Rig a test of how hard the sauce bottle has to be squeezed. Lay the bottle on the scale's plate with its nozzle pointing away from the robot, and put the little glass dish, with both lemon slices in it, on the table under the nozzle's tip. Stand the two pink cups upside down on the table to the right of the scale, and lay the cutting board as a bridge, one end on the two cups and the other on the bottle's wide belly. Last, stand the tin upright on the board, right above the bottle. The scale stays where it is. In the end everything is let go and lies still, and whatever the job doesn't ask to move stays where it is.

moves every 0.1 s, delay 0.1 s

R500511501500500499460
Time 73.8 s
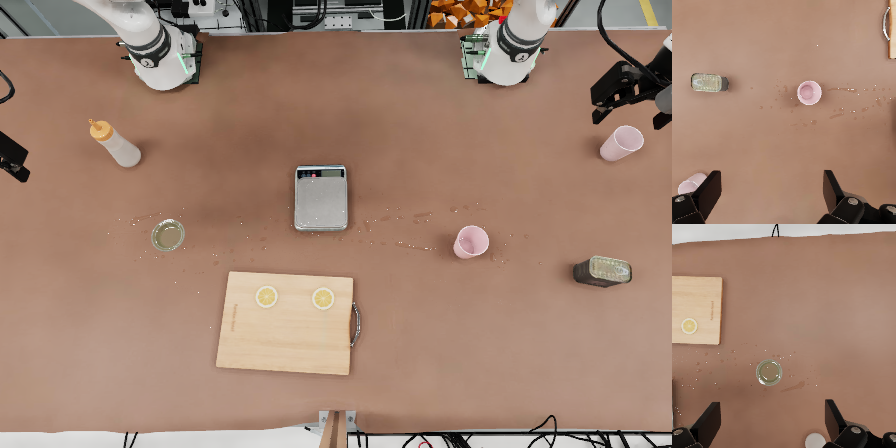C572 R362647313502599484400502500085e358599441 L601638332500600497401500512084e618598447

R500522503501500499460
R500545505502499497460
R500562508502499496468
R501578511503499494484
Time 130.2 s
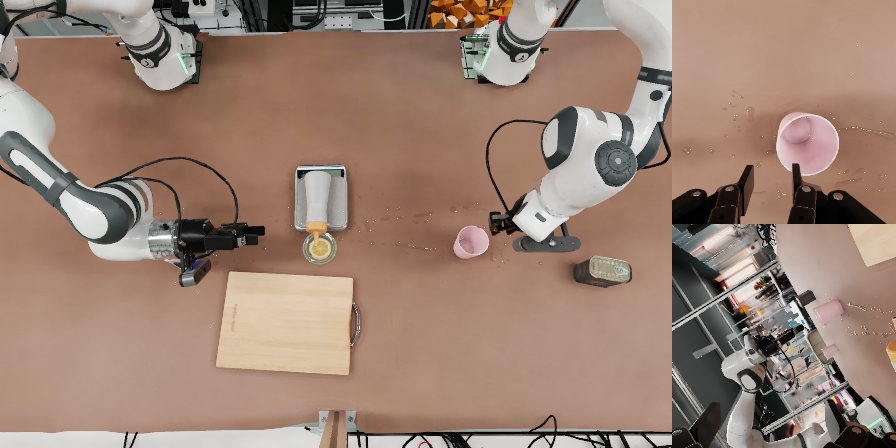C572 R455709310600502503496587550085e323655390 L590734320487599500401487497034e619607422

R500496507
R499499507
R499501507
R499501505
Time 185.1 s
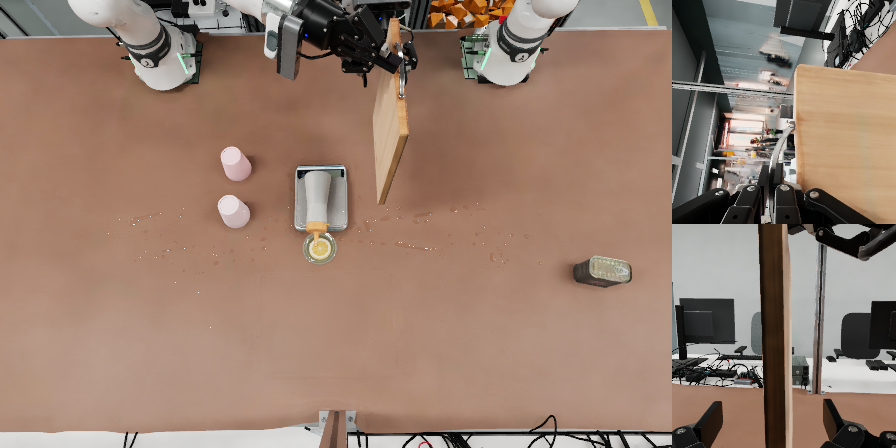C572 R519688386508502400400498492082e414619454 L520642363587514452483599499008e554631462

R499496487
R499496491
R499496494
R499496496
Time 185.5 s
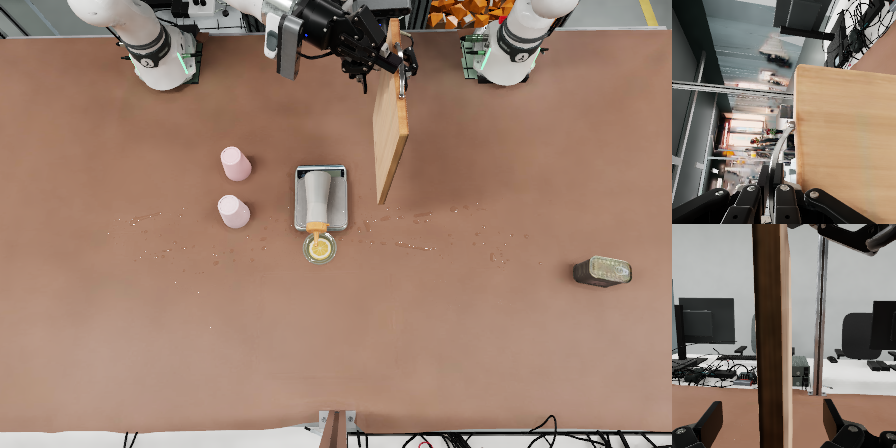C572 R520688383508502400400498491082e413619453 L520642363587514452483599499008e554631462

R499496498
R498496498
R498497499
R498498500500500500460
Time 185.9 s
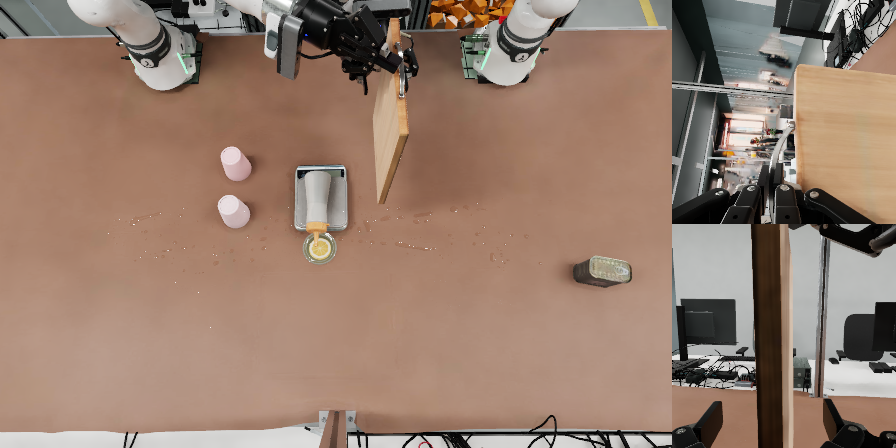C572 R520688382509501400400497490082e413619453 L520642363587514452483599499008e554631462

R498499501500500500460
R499500502500500500460
R500500501500500500460
R500500500499500500460 L499501499
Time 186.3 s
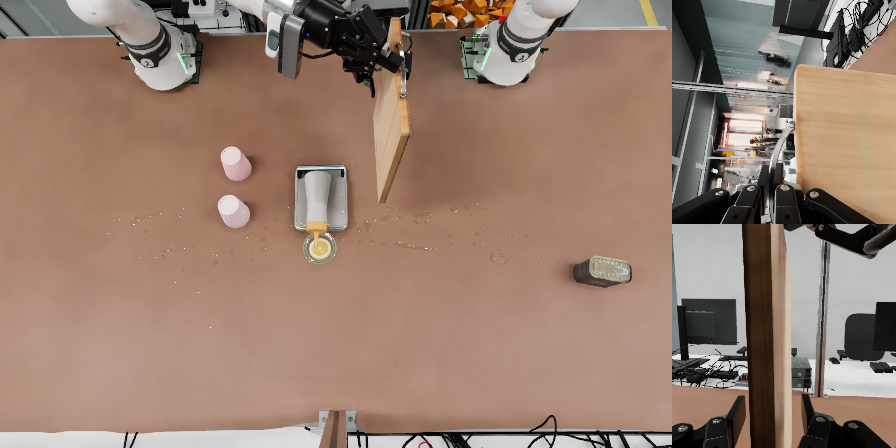C572 R519687382510502401401497490045e412618452 L521642364587515453483598499008e554631462

R500500499499501500460 L498501499
R500500499500501500471 L498501499
R501500500500500500484 L498501499
R501500500500501500484 L498501499
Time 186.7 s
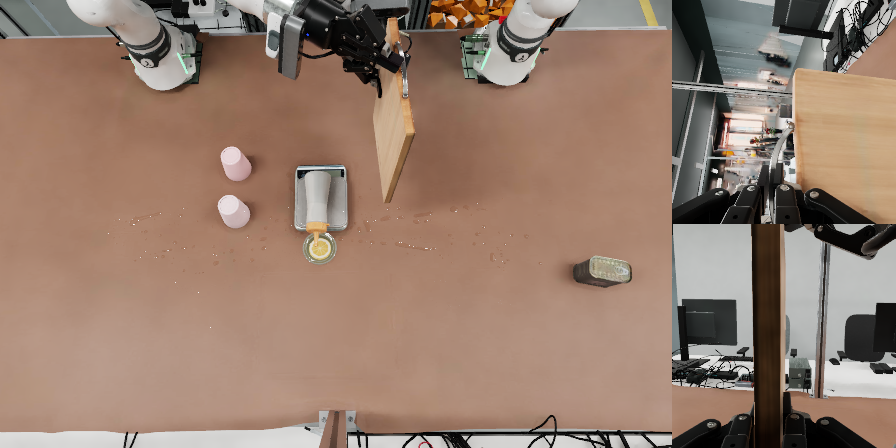C572 R519687382510501401401497490017e412618452 L521642364587515453483598499008e555631462

R501500500500501500484 L498501499
L498501499
L498501499
L498501499
L498501499
L498501499
L498501499
R496500500500501503490 L498500500500500503492
R491500500499501506490 L498500500499500506492
R484500500499501511490 L498501501499500511492
R477501501499501514490 L498502503499501515492
R470502502499501518490 L498505504500501519492
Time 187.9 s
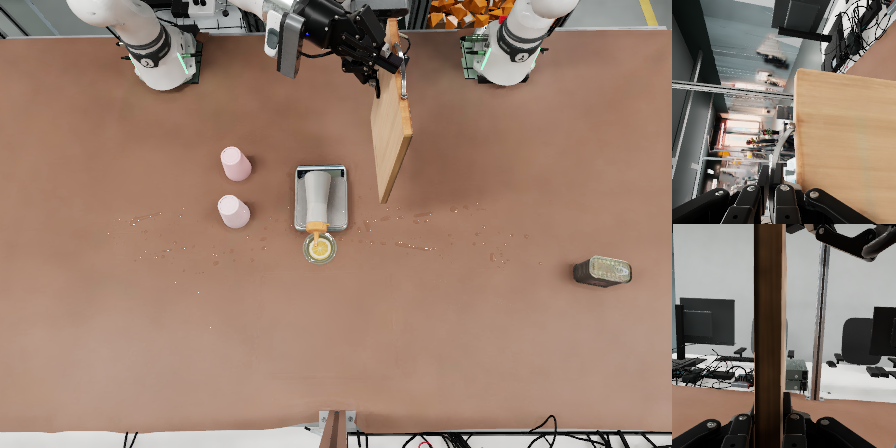C572 R517687382508500400401492492017e412618452 L520642363586518452478597497008e556629462

R464502503500500521490 L497507505500501522492
R460503505500500524490 L497511506500501524492
R458504505501500525490 L497515507500502525492
R456506505501500526490 L497520507500502525492
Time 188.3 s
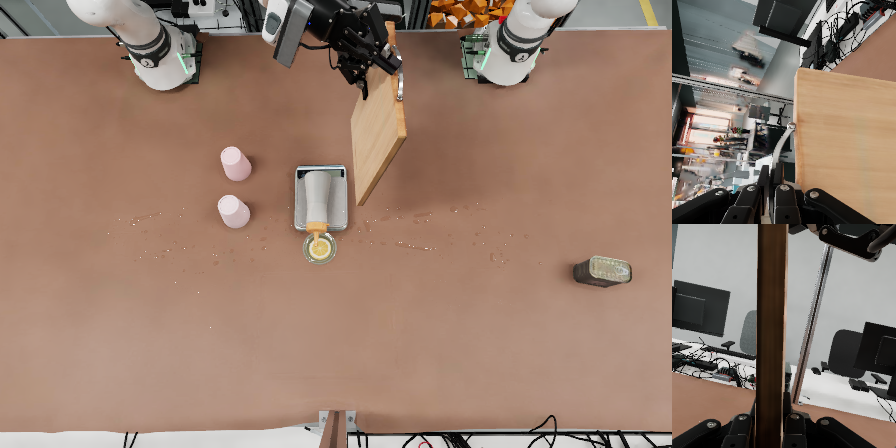C572 R508689381506499400404473494017e409615453 L519644363580534451459591496008e560624462

R456508506501500526490 L497524507500502526492
R456511506500499526490 L497530507500502526492
R456512505500499526490 L496533507500502526492
R456513506500500526490 L495537507500502526492
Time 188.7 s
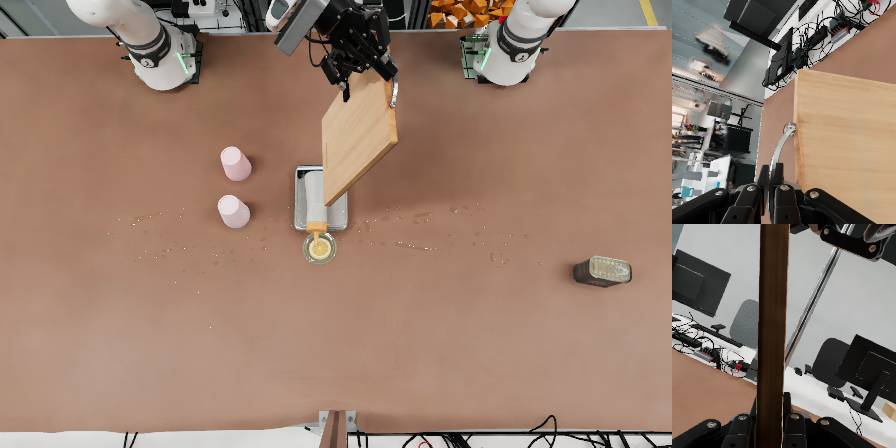C572 R498692381505500400412452496017e405612453 L518651364569550448439579495008e568616463

R457514506500500526490 L495540508501501526492
R458514506500500525490 L495542509502501525492
R460513505500500525490 L495542509502501524492
R462511505500500523490 L494540509502501522492
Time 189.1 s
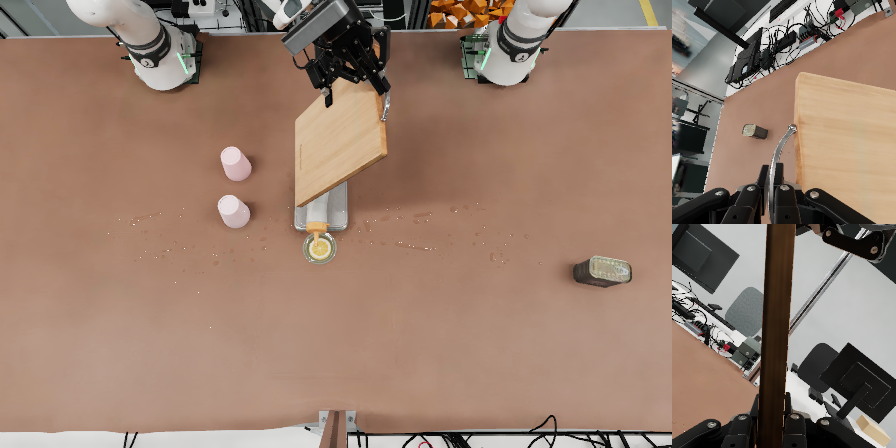C572 R488699382505500400425434497017e403611454 L516662364556563445423564495008e578609462

R464509505500500522490 L494538509502501521492
R467507504499500520490 L493536509502501519492
R469506504499500519490 L492534508501501518492
R470504503499500518490 L492532508500501517492
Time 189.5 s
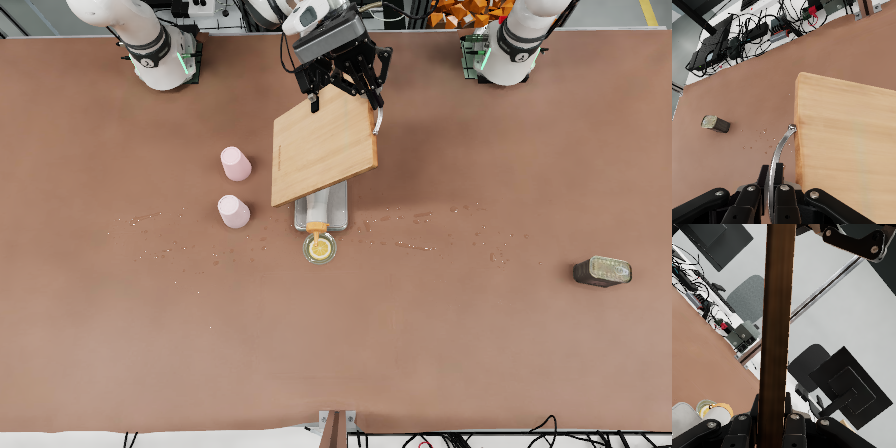C572 R480705383504501400438422496017e402610454 L514675364543572446413549496008e586605460

R471503502498500518490 L491531507500501516492
R472503502498501517490 L491531507500501516492
R473503502498501517490 L490531506500501515492
R474504501497501517490 L489533506499501515492
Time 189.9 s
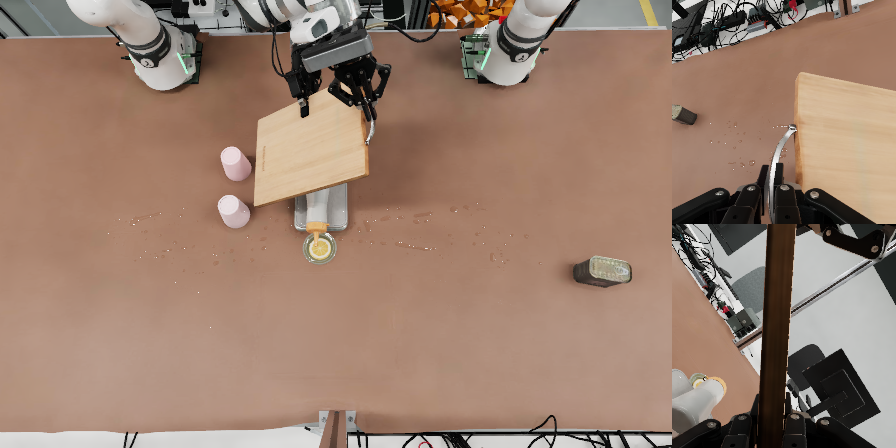C572 R473711383504502400450414496017e402610454 L511685364532578445407535496008e591603458

R475505501497501517490 L489534505499501515492
R476506500497501517490 L489535505500501515492
R477507500496501517490 L489536504500501515492
R478506499496501516490 L489536504500501514492
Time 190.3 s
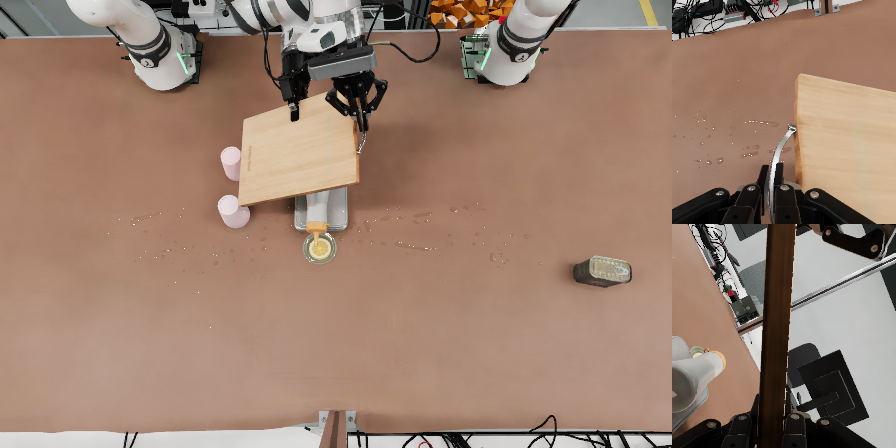C572 R467716384503503400461408496017e403611454 L508695365522580444403524497008e593602457

R479506499496501516490 L489535503500500514492
R480506499496501515490 L488535503500500514492
R480506499496501515490 L487535503500500513492
R479507498495501515490 L485535502500500512492
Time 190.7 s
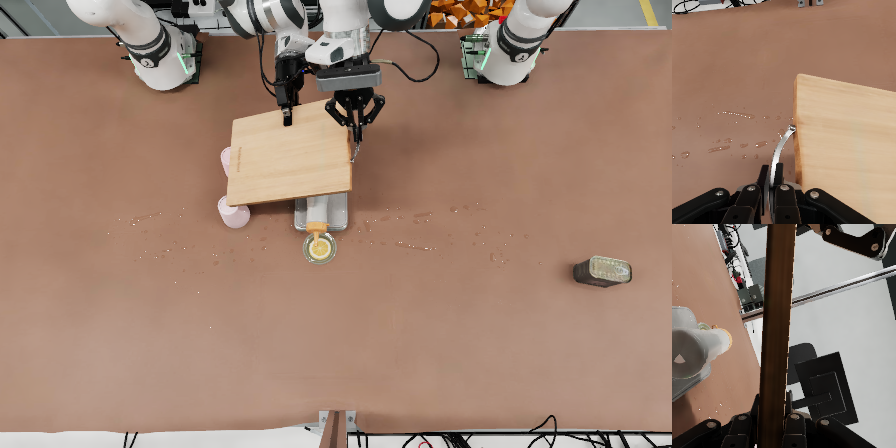C572 R461722384503504400474404496017e406613453 L505708365508583444400509498008e592602456

R479507498495501515490 L484535501500500512492
R480506497495501514490 L484532500499499510492
R482504497495501512490 L485529500498499509492
R484501496495501511490 L486524499498499507492
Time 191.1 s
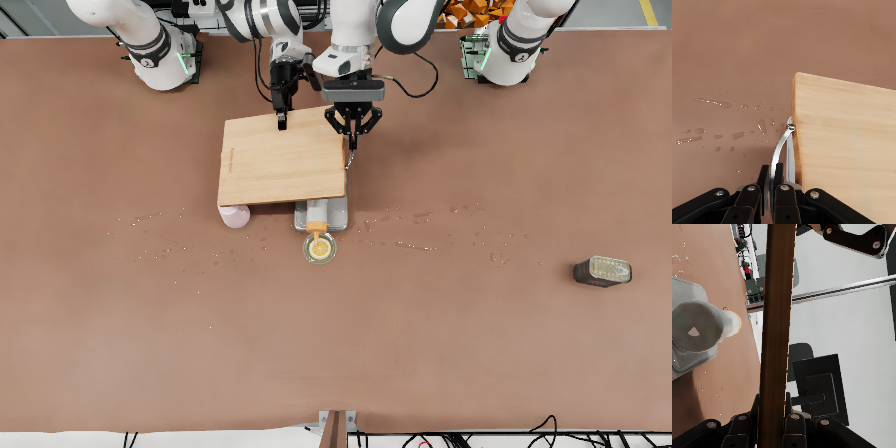C572 R457727384502504400483402496017e408615453 L502716366500584445400499499008e590603456

R486499496496501510490 L487521499498499506492
R489495496496501508490 L490514498499499504492
R492491495496501507490 L492508498499499503492
R494488495496501506490 L493503497
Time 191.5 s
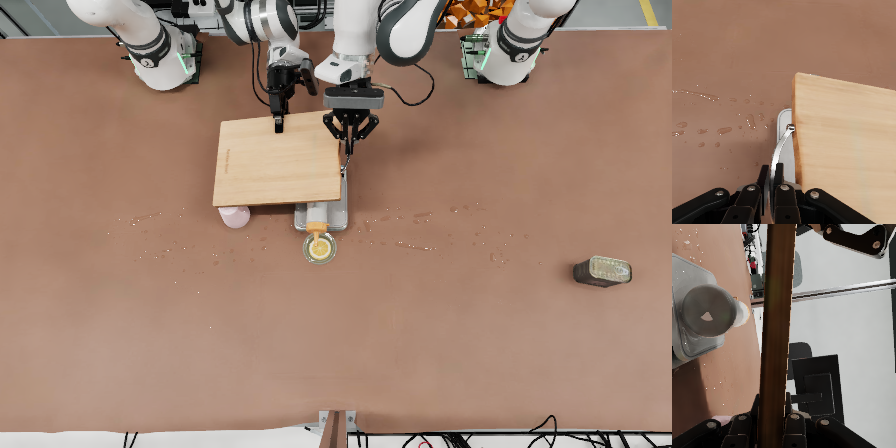C572 R455731385502503400488401496017e410617452 L500722366495583445400494500008e586605457

R495486495496501505490 L494501497
R495486495496501505490 L494500497
R495486495496501505490 L494500497
R495487495496501504490 L494500498
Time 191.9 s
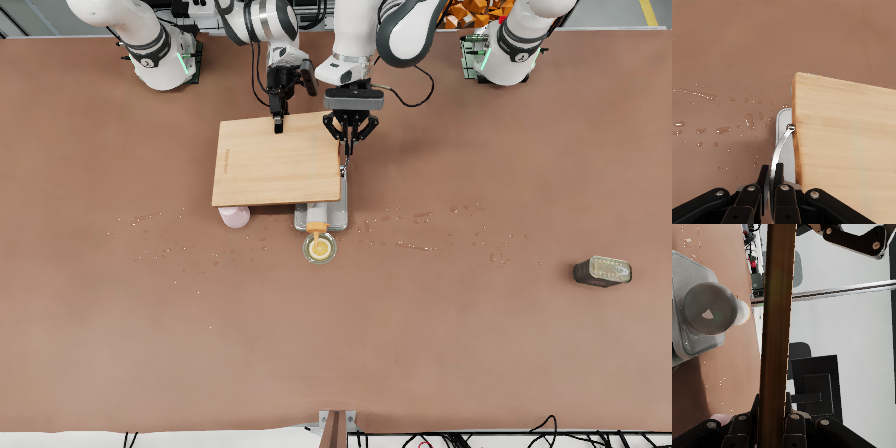C572 R454730384502502400490401497017e411617452 L500723366495583445400493499008e585605456

R496489496497501503490 L495500499
R497491497 L495500500
R498493498 L496500501
R499494499 L497501501
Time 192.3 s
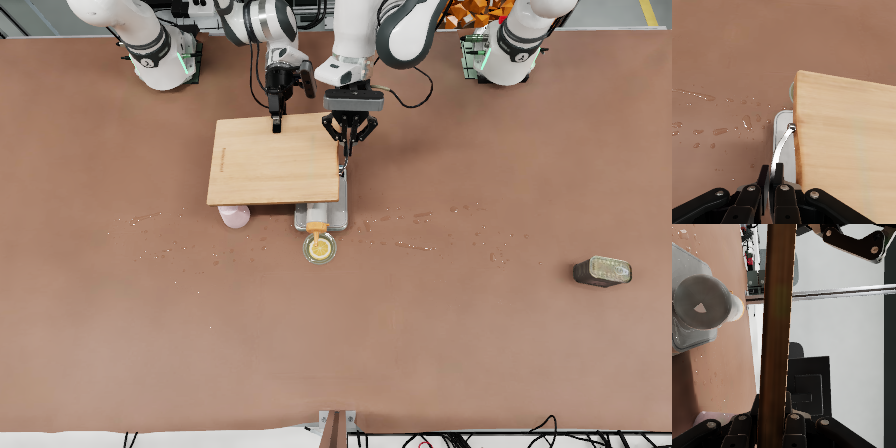C572 R453729384502500400494400500017e411617453 L499722365494583444400492499008e585605456

R500495500 L498501502
R501495500 L499501502
R502495500 L499500502
R502494500
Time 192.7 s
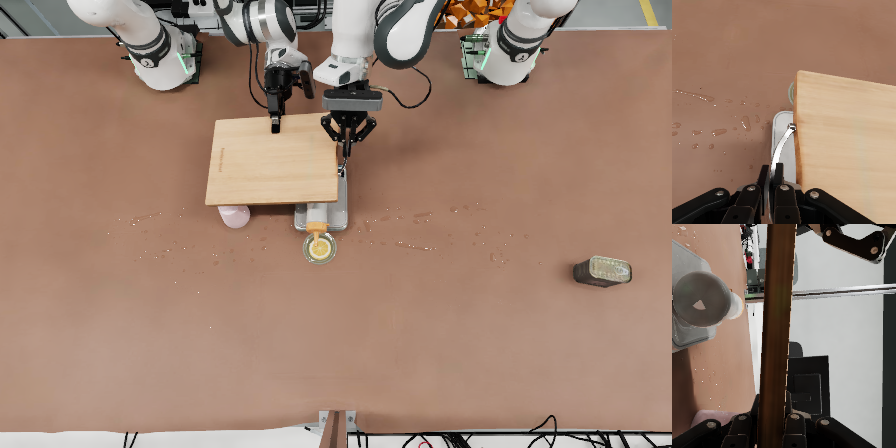C572 R453729383501500400494400500017e411617453 L499723365494582444400492499007e584605456

R502494500
R502495500
R502495500
R502495500
R502495500
R502495500
R503495500 L502500502500500500514
R503495500 L503500502500500500509
R503495500 L503500502500500500509
R503496501 L507501500
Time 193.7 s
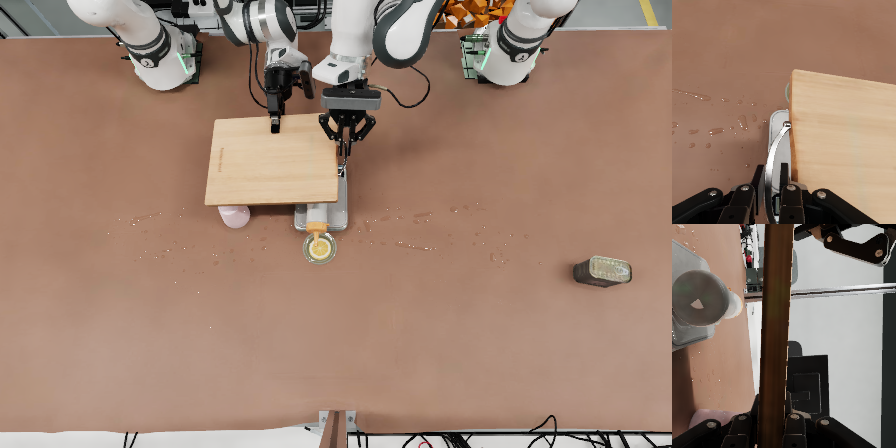C572 R453728383501500400495400500017e410617453 L497722366493582444400491499017e584606456

R503498503 L511494499
R502501503 L515489501500498498500
R501506503498499499490 L516482505500498498500
R500511503496499499490 L517476509501498498500
